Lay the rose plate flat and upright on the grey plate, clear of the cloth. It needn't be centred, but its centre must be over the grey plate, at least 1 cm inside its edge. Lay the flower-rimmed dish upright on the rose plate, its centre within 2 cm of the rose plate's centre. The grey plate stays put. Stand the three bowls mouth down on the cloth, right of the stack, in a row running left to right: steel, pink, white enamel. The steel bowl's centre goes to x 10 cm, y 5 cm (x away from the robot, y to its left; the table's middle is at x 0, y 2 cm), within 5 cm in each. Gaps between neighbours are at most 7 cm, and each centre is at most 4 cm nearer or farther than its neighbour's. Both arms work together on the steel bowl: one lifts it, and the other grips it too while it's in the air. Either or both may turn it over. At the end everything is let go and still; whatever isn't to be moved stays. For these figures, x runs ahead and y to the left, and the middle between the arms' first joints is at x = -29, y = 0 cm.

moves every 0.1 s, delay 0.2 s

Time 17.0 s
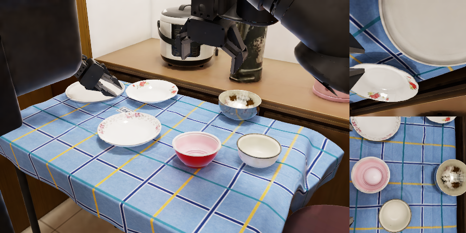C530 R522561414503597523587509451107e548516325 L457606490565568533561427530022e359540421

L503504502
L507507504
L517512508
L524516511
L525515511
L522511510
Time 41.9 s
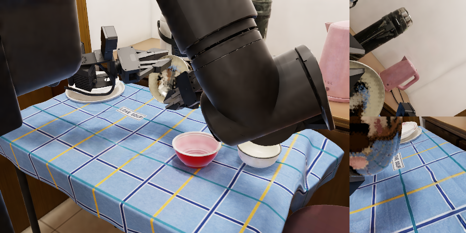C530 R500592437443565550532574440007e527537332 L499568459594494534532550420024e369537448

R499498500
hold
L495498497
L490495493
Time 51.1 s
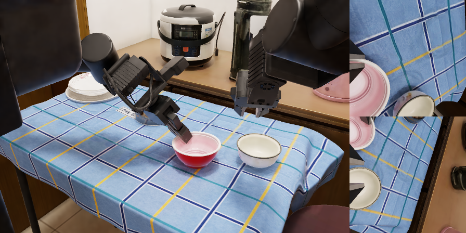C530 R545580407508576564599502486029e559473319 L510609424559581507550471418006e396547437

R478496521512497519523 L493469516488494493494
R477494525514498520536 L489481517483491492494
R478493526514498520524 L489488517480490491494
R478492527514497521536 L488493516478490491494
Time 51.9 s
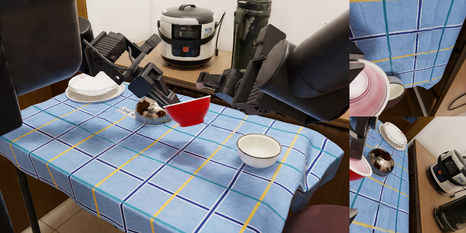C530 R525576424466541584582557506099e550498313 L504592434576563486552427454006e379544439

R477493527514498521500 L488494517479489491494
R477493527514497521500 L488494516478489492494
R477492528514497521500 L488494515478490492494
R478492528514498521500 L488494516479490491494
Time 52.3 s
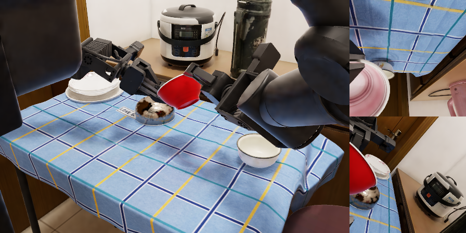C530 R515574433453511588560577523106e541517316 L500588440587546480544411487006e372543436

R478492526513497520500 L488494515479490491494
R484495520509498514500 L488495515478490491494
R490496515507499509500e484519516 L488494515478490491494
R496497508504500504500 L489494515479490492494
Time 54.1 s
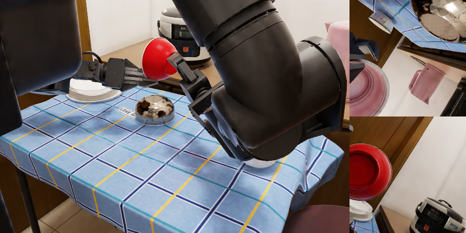C530 R502569450450483585536585538106e529535330 L492581452599509489513416553006e367543430

R486493518
R488495514
R493497509
R495499506
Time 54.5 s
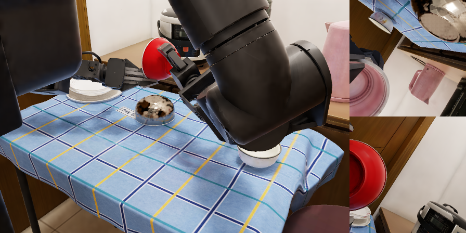C530 R497567458449483584536585539106e528537334 L492581452599509489513416553006e367543430

R497501502499500499479
R498501500499499500479
R498499499500499500483
R497498499501499501487
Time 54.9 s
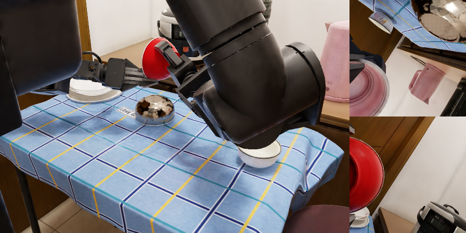C530 R496567460449484584537585538099e528538336 L492581453599509490513416553006e367543430

R497498499501499501487
R497499499500499500487
R497499499
R497499499
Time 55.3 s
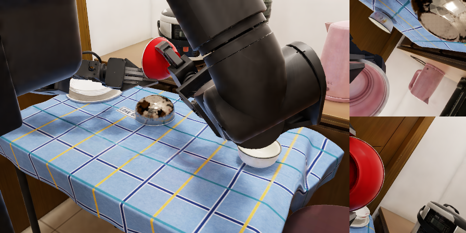C530 R496567459449484584537585538099e528538336 L492580453599509489513416553006e367543430

R497499500
R498499500
R498499500
R498499500
R498499500
R498499500
R498499500
R498499500
R498499500
R498499500
R498499500
R498499500 L500501500500500500520
R498499500 L500501500500500500520
L500501500500500500516
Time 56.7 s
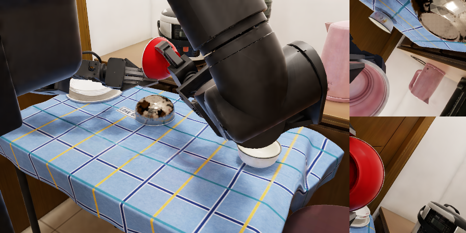C530 R496566459448484584536585539099e528538336 L492580453599508489513416553009e367543430

R505502501 L500499501500500500505
R505502500
R504502500
R502501500
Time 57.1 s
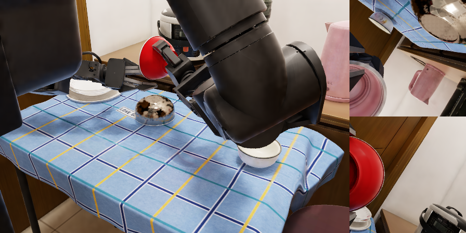C530 R495566459447484584536585539099e528538336 L492581452599509489513416553025e367543430

L494501503
L487502506
R509506495497500495490 L477503511502500501500
R517511490493499490490 L471504514504501502500
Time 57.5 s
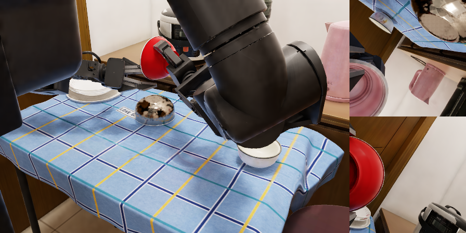C530 R495566459448484584536585539099e529537335 L490581453599508489513416553025e366542431

R518517493489497484490 L475501513510504506500
R513519498487496480490 L482498510516506509500
R512518502488496478490 L487493508520508510500
R511518501487495478490 L489493508521508511500
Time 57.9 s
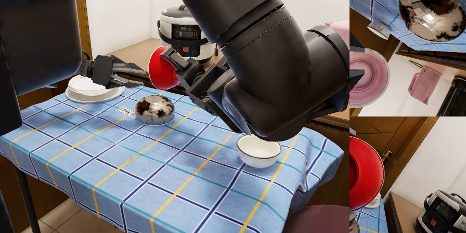C530 R502574457445509583553580527099e535532334 L481581458598517486522411541025e360537435

R511518501487495479490 L490492509521508511500
R512517502487496479490 L490492508521509511500
R511518502487496479490 L490492509522509511505
R511517503487495479490 L491491509522509510505
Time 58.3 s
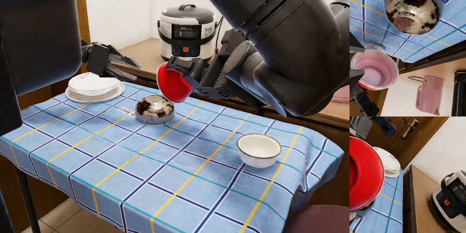C530 R507584457449542575575565515099e543527338 L476579461591538482540409510025e354532440

R511517503487495479490e505500522 L491491509521509510505
R511516504488495479490e501503526 L491491509521508510500
R510515505488496479490 L491490509522508510500e496491510
R510516505487496479490 L491491509522509511500
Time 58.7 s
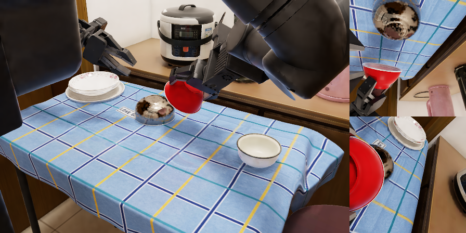C530 R512593456462571560591541509098e545526346 L473576464581556486553418477030e351527446

R510518504487495479490 L491490509521509511500
R511518504487495479490 L492490509521509510500
R509521504489496482490 L492491507521509510500
R506524505490497485490 L491491507521509511500
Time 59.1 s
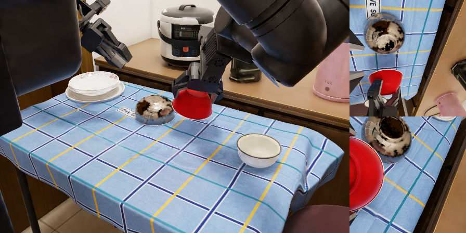C530 R518602456485590542599512509098e544528359 L469573468570571497560439448031e350523451

R503531502494498491490 L492491508521509510500
R498532502499499497490 L493491508520509510500
R499524498 L495493505514507507500
R497514497 L498494504509505504500
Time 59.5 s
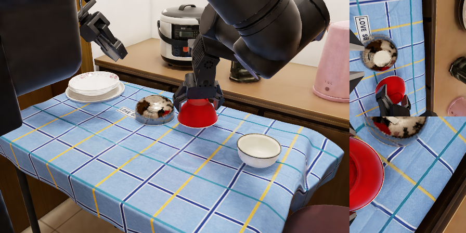C530 R521613458497594535599499511098e540530368 L465571471558580512560468427031e351520456

R497506499 L498498503505502502500
R497503499
R498501499
R498501499
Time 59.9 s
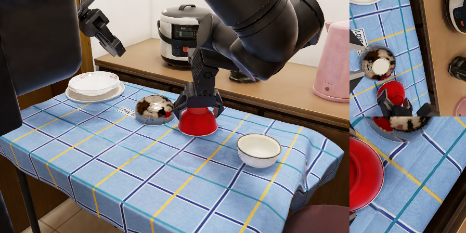C530 R520616457497594535599499511098e539531368 L464569473556581516557476422031e352519458

R498501499
R498501499
hold
hold
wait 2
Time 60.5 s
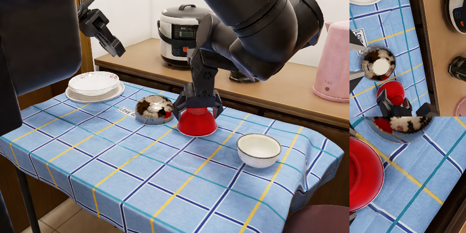C530 R520616457497594534599499511098e539531368 L464569472556581516557476422031e352519458

R500500500499500500514
R500500500500500500509
R501499501500500500507
hold
hold
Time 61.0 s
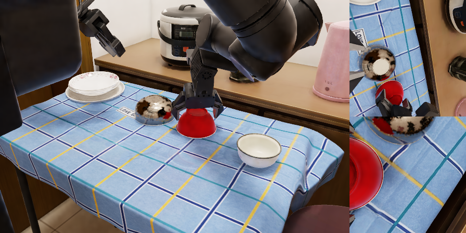C530 R520616457497594534599499511106e539531368 L464569472556581516557476422031e352519458

hold
hold
R500490497
R500480493
R506464486502501501500
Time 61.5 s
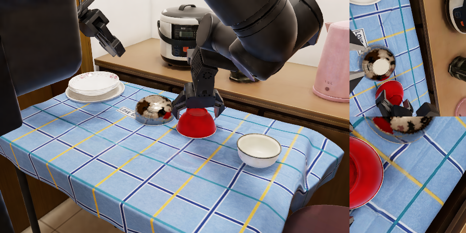C530 R519615456497594533599500511106e540530367 L464569472556581516557476422031e352519458

R509454477502502501500
R524461468504506502471
R533471462505509504471
R543483452505511504460
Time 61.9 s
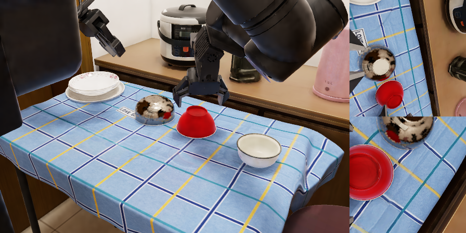C530 R523599449495593537600502508100e545525355 L464569472556581516557476422031e352519458

R544486452506512505466
R544494448505512505460
R544499448505512505472
R543507447504512505484e503455452
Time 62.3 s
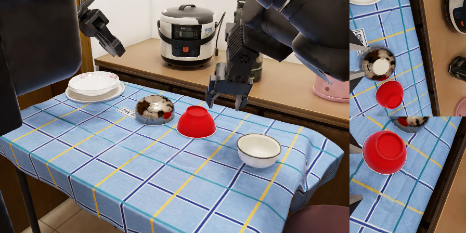C530 R540592432495588547599510492047e552513333 L464569472556581516557476422031e352519458

R543512446504512505495e502456464
R541518447504512505500
R540520447503511505500
R528517458501508504500
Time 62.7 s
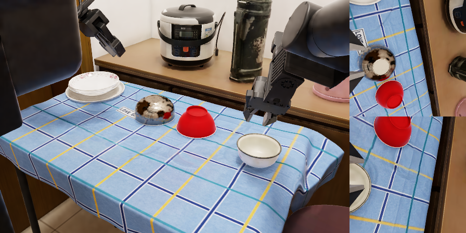C530 R558594414497582556595520476032e554497317 L464569472556581516557476422031e352519458

R519513470500505502500
R508506486
R503504493
hold
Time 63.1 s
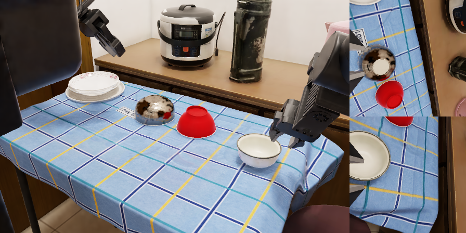C530 R567598403498581559592524469032e555490315 L464569472556581516557476422031e352519458

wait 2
R500505503
R500510507
R501516516
R503521521
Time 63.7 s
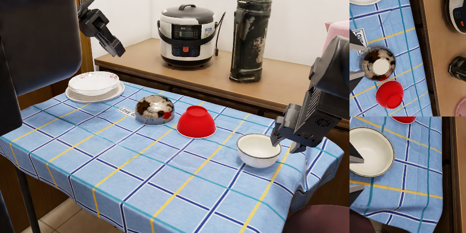C530 R566601403498582558592524469032e553494315 L464569472556581516557476422031e352519458

R501521519
R500518516
R499513509
R499508506
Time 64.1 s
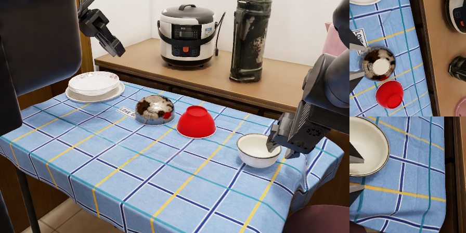C530 R566610409498581558592524469032e550505316 L464569472556581516557476422031e352519458

R501503503500500500468
R500501502500500500468
R501500501500500500479
R500500501500500500493
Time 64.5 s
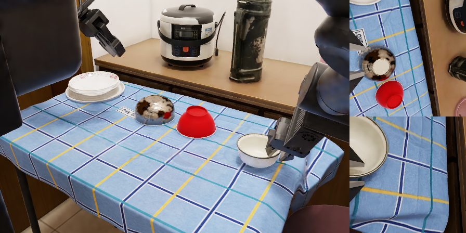C530 R566612410498581558592524469008e548509317 L464569472556581516557476422031e352519458

R501499501500500500493
R500499501501500500493
hold
hold
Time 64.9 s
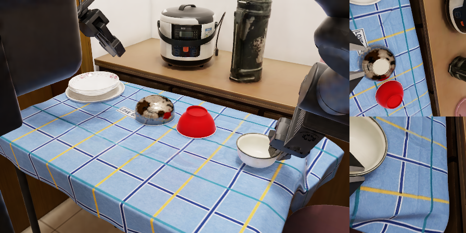C530 R566612410498581558592525469008e548509318 L464569472556581516557476422031e352519458

hold
hold
R494488504 L510500495
R488476509 L521500490
R475466521 L538499482
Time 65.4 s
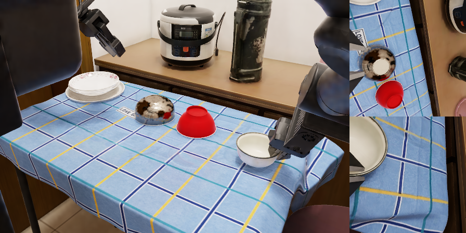C530 R565611410498581558592525469008e549508317 L465570472556581517558477422031e355521458

R463464527500501499493 L550498478
R451469535 L546497479
R447476539501501501493 L536496484
R445478543502502501493 L518498493
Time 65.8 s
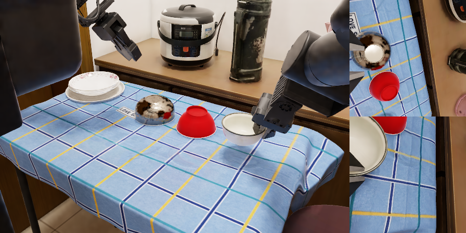C530 R553599419500582557592523467008e549508318 L480570465556581517558476422031e367530457

R445477544502502501493 L507498497
R444477544e478544525
R445476545502501501493e474545531
R447476544503503501493
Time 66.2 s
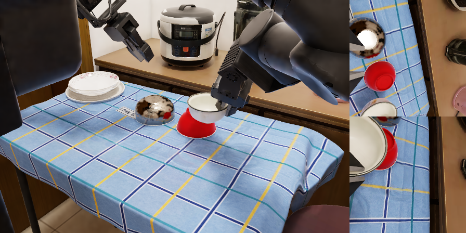C530 R531592435502583556590523464008e543520325 L485569463556581516557476422031e374534457

R447477542503502501493
R459483531
R472487522
R489494511
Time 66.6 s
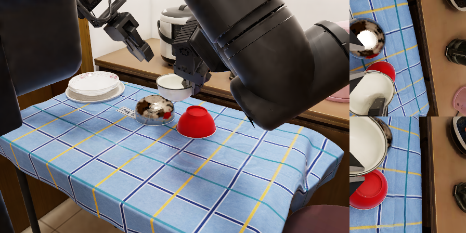C530 R512584449503582558589524462008e535534336 L485569463556581516557476422031e374534457

R495497505
hold
hold
hold
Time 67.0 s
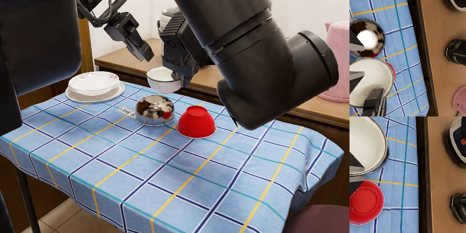C530 R509583452503581558589525462008e532536340 L485569463556581516557476422031e374534457

hold
L504505502
L508510503500500501500
L513518504500500502500
L517523505500500502500
L514523503
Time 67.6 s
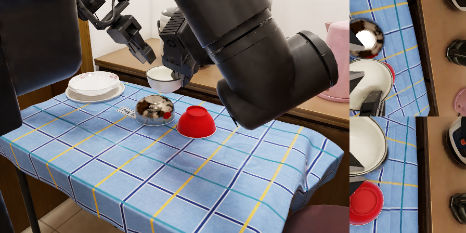C530 R509583452503581558589525462008e532536341 L487573464555582517558477422031e377535457

L510520500
L506514499
L504509499
L502505499500500500468
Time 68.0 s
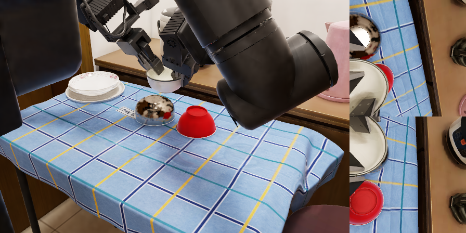C530 R509582452503581558589525462008e532536341 L492581465554583516558478422031e381537456

L501502499500500500468
L501500500500500500480
L501499498499500500491
L501499498499500500491
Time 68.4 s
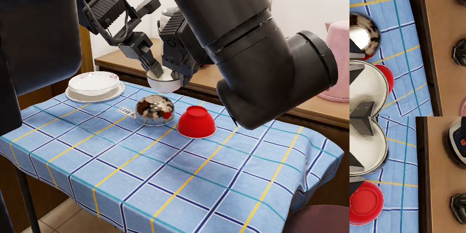C530 R509582452503581558589525462008e532536341 L492583466554583517559478422009e382537456

L501500498499501500491
L501500498
hold
L500499498
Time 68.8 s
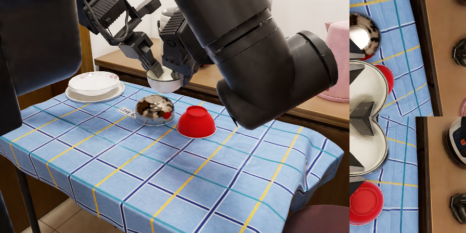C530 R509583452503581558589525462008e532536341 L492583466553583517559478422009e382537456

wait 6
R501500500500501500519
R501500500500501500519
R501501500500501500515 L500501501501499500492
R500501499 L499502507502498500492
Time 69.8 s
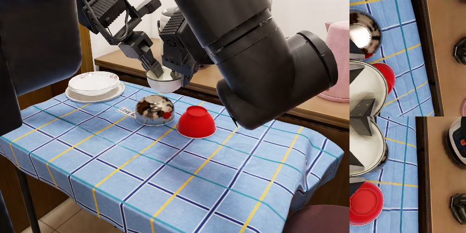C530 R509582452503581559589525462021e532536341 L493582463554583514557476421008e382537456

L499502505501499500492
L499501504
L499501504
R501494498 L499500503
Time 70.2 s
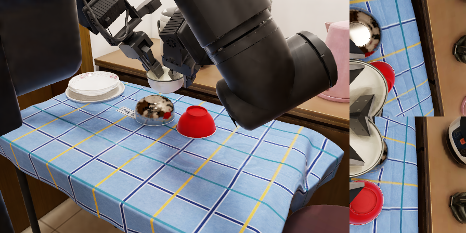C530 R509583452503581558589525461025e532536341 L492582464554583515558477422008e382537456

R501488496
R503478494501499501500
R503472492503499502500
R501479495509498506524 L500500499497498498492
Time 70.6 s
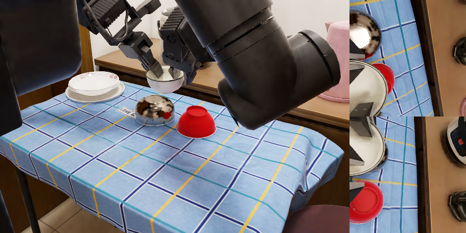C530 R509578451502581558589526461025e533535338 L492582465554583516558477422008e381537456

R495490498513496511524 L499500498493496496492
R494499496514496514538 L496500496485494493492
R493501496516496515526 L495500495480492490492
R492504495516495515539 L492502497478490490492
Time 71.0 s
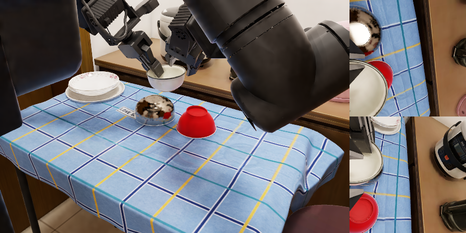C530 R507571451487568572585545472054e535531330 L493581464559580509559465428008e378537454

R493506495515495516527 L492504495478490490492
R493505496516496516530e484502483 L492504496478491490493
R493505497516496515518e481507489 L492503495477491490492
R492505497516496516511 L492503496478490490493
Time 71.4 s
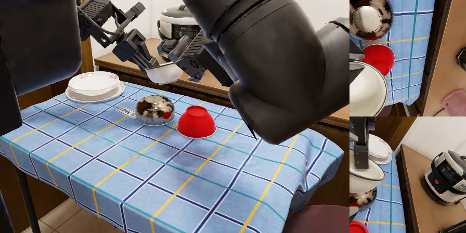C530 R504570451468542585573568494095e531530321 L491581462571570493559435452008e371537449

R493504499516496516500 L492503495478490490492
R492504499516496516500 L492503495477491490493
R491504499516495516500 L493503496477490490493
R492503500516495515500 L494503496478490489493e495506479
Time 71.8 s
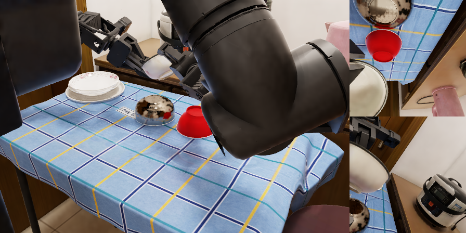C530 R500570450456511589555582517106e524534321 L489580461583553484551416483008e366538443

R493502502516496514500 L494503494478491489493
R494501502511497511500 L494502494477491489493
R496502502507498507500 L494501494477491489493
R499500502504499503500 L494502494478491490493
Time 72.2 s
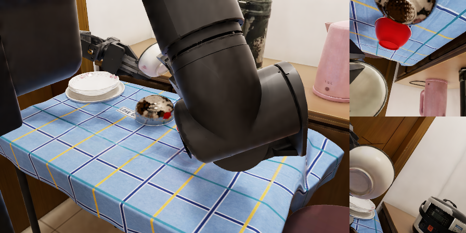C530 R497571450451483585536585538106e518539326 L487580460593533482536408517008e364540436

L495502495478491490493
L496501495484494492493
L497502496490496495493
L499500498495498498493
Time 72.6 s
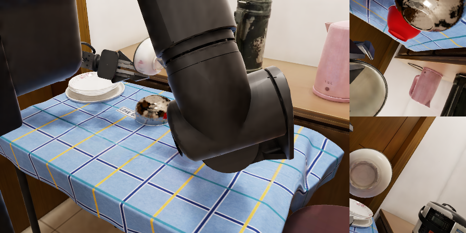C530 R497571450451479585534585541106e517541329 L485580458598515486520413546008e364541431

L500500498
hold
hold
R497499504
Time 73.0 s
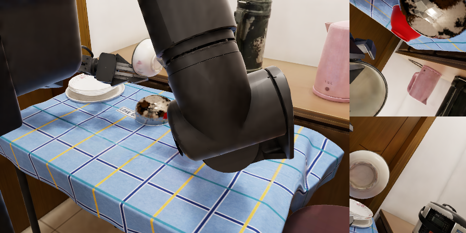C530 R497571450451478584534585541106e517541329 L485580458598513487518415550008e364541430

R494498508
R488496517499498500500
R483495524499496500500
R483493527501497500500
R484494525501498500500
